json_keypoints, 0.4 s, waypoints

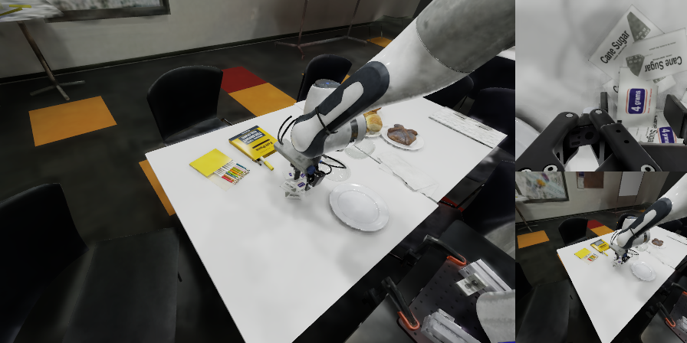R 566 55 20, -5 1 -100, 100 -6 -5, 56. Camera 248 525 611, 54 -45 -72, -58 -81 7
{"arm": {"points": [572.8, 53.9, 140.1, 528.6, 56.9, 22.3, 604.1, 52.3, 18.2]}}

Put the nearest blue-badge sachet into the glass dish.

{"arm": {"points": [574.5, 53.9, 136.0, 530.4, 55.9, 18.0, 606.6, 52.3, 14.2]}}
